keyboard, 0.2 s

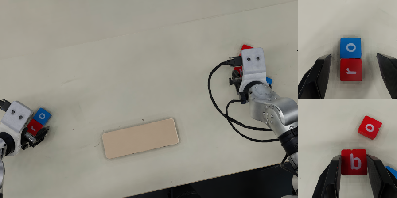R 225 976 311, -7 75 65, 99 -2 13, 31. L -267 978 188, 38 75 55, 84 -2 -55, 59. Camera 1013, 0 97 24, 100 0 0

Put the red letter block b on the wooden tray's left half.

R> a26 r1 s16 q4 x13 L> x1
